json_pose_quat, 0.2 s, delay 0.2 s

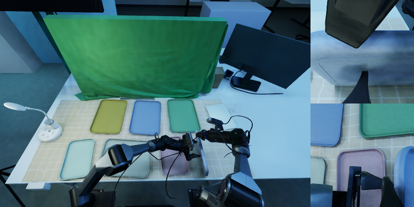R 290 -313 171, 43 41 -81, 2 -90 -44, 39. L 235 -293 108, 1 -91 -41, -100 -3 4, 76. Camera -43 -36 870, 63 -2 -78, 0 -100 2
{"right": {"position": [0.290, -0.313, 0.171], "rotation": [0.223, -0.950, 0.039, -0.217], "gripper": 0.039}, "left": {"position": [0.235, -0.293, 0.108], "rotation": [0.387, 0.610, -0.579, 0.378], "gripper": 0.076}}

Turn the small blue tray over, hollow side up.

{"right": {"position": [0.287, -0.304, 0.161], "rotation": [0.226, -0.949, 0.045, -0.214], "gripper": 0.034}}
